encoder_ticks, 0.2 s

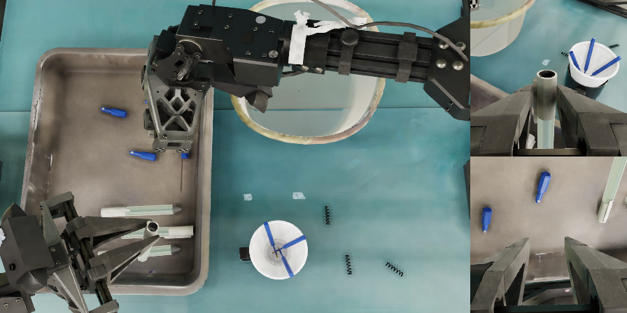R joints -12 35 -26 14 65 158, 76 110 129, -16 32 -93, -98 -12 13, 27. L joints -44 -4 49 90 62 -137, -85 104 182, 41 -85 -34, -88 -47 11, 17. Camera -157 -4 812, 26 0 -97, 1 -100 0
1908,2444,1752,2205,2786,3849,27,1546,1999,2607,3067,2756,486,17

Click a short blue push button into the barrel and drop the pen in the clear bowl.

1888,2493,1681,2174,2822,3866,28,1546,1999,2607,3067,2756,486,0
